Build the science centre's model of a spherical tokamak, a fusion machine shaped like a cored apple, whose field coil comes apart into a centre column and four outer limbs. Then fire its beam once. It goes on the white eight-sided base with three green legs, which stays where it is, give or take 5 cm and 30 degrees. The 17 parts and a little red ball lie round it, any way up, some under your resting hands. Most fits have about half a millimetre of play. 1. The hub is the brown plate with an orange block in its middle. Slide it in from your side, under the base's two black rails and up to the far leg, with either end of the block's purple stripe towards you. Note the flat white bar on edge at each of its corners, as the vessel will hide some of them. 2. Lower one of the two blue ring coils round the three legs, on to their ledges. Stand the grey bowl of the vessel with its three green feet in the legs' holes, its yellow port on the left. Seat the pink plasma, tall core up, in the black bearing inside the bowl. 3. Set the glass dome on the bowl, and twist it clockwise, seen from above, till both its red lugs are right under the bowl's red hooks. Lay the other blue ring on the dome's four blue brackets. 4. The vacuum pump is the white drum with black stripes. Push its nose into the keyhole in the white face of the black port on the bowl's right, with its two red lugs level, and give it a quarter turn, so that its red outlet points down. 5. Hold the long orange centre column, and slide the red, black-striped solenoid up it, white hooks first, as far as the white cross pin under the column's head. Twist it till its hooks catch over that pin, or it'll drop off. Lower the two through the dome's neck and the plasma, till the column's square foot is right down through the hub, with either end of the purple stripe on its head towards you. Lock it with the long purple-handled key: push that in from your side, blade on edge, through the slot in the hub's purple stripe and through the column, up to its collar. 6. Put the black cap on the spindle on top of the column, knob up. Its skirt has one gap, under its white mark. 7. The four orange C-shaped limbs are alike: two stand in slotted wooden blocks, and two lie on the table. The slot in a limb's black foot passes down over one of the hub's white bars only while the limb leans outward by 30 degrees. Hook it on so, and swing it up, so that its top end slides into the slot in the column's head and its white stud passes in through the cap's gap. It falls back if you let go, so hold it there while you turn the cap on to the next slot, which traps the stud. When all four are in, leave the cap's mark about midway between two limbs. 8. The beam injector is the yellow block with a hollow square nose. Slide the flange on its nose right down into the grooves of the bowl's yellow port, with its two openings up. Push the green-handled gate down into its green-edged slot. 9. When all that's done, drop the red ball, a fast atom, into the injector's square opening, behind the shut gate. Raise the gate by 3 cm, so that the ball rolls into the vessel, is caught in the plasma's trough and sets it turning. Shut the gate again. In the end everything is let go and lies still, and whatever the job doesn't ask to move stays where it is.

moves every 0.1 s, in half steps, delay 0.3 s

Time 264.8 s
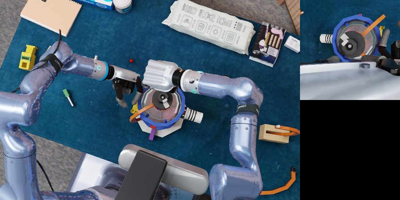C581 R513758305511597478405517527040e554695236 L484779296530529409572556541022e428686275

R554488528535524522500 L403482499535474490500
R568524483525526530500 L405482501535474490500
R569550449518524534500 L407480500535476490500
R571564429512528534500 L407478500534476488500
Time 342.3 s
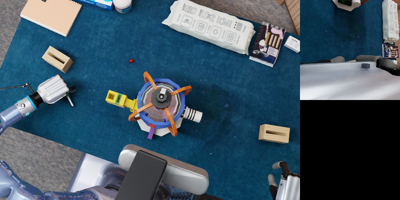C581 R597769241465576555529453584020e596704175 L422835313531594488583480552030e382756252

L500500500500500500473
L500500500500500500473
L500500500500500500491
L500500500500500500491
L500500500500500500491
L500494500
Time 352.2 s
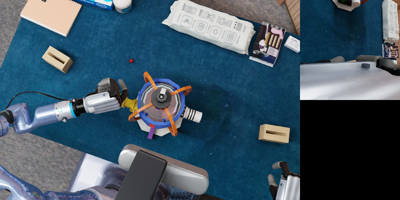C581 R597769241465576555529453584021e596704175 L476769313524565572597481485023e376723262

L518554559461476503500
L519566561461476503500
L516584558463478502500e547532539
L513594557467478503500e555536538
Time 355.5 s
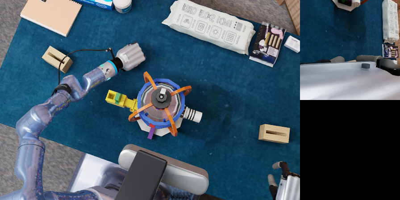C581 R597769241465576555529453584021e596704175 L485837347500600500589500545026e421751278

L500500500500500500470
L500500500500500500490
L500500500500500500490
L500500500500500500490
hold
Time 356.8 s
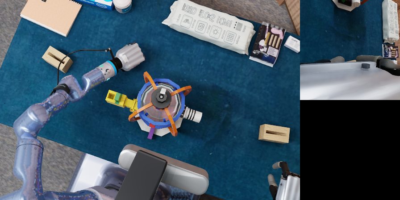C581 R597769241465576555529453584021e596704175 L484834347500600500589500545015e418748278

L493434456471484463490
L492434456471484465490
L492432456471484465490
L492432458473486465490
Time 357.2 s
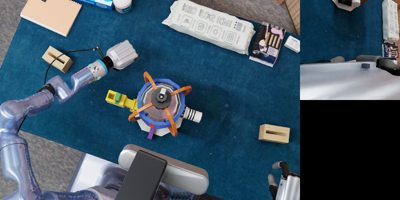C581 R597769241465576555529453584021e596704175 L481821340521596483583492555015e404739278

L492432458473486465490
L491432461474484467490
L490432459474484467490
L492434458473484465490
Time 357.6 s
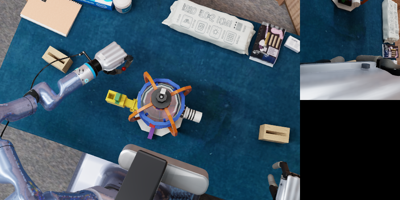C581 R597769241465576555529453584021e596704175 L479808331546582467573486567015e392733274

L490438459473484465490
L490444459471484465490
L489448461473484465490
L489460461474484467490
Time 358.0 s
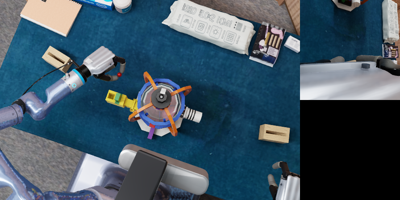C581 R597769241465576555529453584021e596704175 L476796322568561459560485578015e382729267

L489470461474484467490e476504468
L488488460474484467490
L485510456472484467490
L486524460473486471490
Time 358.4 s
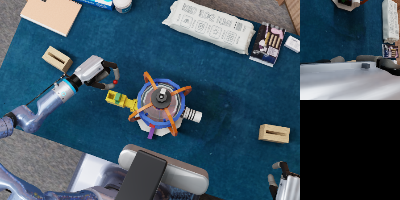C581 R597769241465576555529453584021e596704175 L474787314585533459547489588015e376729260

L487526468477488476490
L489522480484490484490
L492516488490494491490
L496504495496498495490
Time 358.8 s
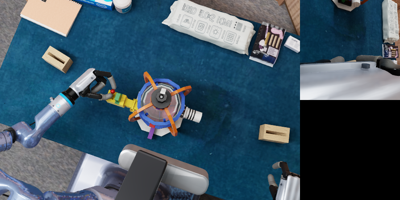C581 R597769241465576555529453584021e596704175 L471788306593505464536497593015e373736254

L496502499
hold
hold
hold
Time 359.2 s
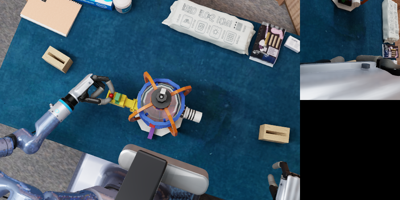C581 R597769241465576555529453584021e596704175 L470791303594497467533501594015e373739251

hold
L500500500500498500517
L500500500500498500517
L502498499499500498513
L502500499501500497505
L501502502
hold
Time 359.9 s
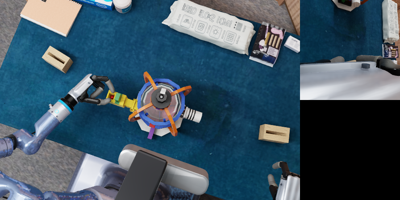C581 R597769241465576555529453584021e596704175 L470791303595497468532501595020e372739251

hold
L492498503
L487496505
L475490508506506504500
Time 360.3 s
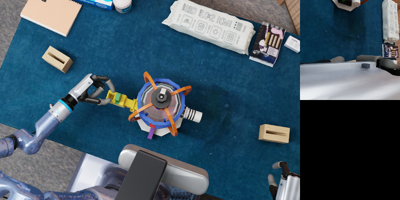C581 R597769241465576555529453584021e596704175 L470791304595496468532500595021e372739251

L468482511508512506500
L483478512518522511500
L502478506528532514500
L511478502530536513500
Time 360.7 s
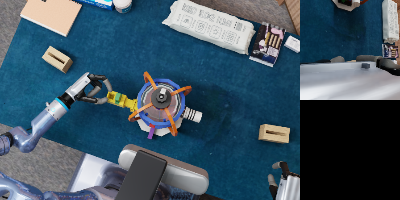C581 R597769241465576555529453584021e596704175 L467789304594497465535499594021e372736252

L508484506530534513500
L510488505530536515500
L510490505530536515500
L510492505530536513500
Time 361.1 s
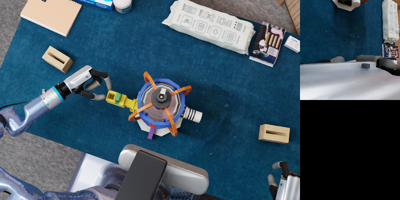C581 R597769241465576555529453584021e596704175 L467784305583513446556487582021e375728260

L510496503530536513500
L510496505530536513500
L512496504528536514500
L512496504530536513500
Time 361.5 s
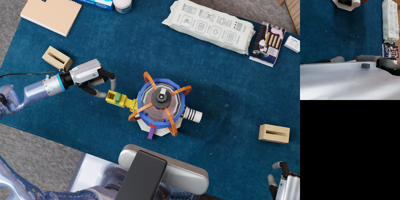C581 R597769241465576555529453584021e596704175 L469782305564533431577478560021e382724268

L511498502530536513500
L511498502528536514500
L511498502528536514500
L513496502530536513500
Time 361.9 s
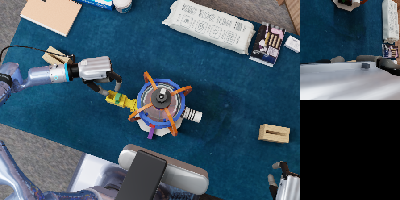C581 R597769241465576555529453584021e596704175 L472781305541554426591476533021e391721275

L513498502530536513500
L513498502527536512500
L511498501528538514500
L509498501525534512500
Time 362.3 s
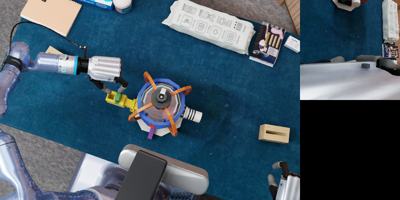C581 R597769241465576555529453584021e596704175 L475781305513573433598483500021e403720281

L510496503522528509500
L505500502515520507500
L504500501510512505500
L500502500506506504500
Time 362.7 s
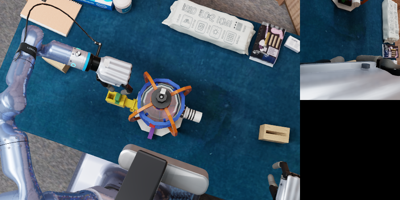C581 R597769241465576555529453584021e596704175 L477780305494584445597492476021e413720284

hold
hold
hold
hold
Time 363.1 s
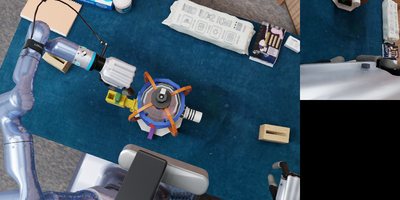C581 R597769241465576555529453584021e596704175 L478780305487587452595496468021e417719285

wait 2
L497512492498500501506
L495522487497500499506
L495524485
L496520489
L499516490
L498512494
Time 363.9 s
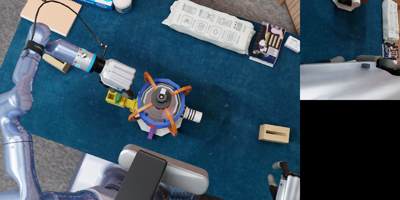C581 R597769241465576555529453584021e596704175 L477783304487586451595496468024e416720285

L498510494
L498512494
L497512492
L498510494
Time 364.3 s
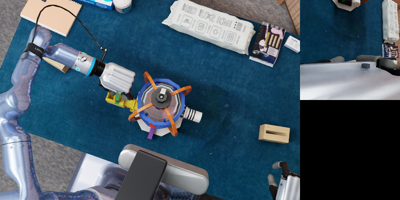C581 R597769241465576555529453584021e596704175 L477786302487586451595496468024e415720285

L499506496
hold
hold
hold
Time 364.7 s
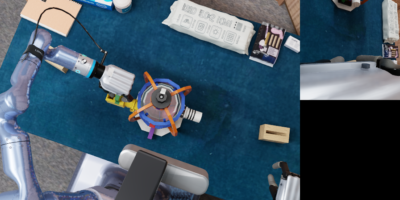C581 R597769241465576555529453584021e596704175 L477787301487586451595496468024e414720285

L498502501500498500473
L498502501500500500473
L500500500500500500492
L503500501500500500492
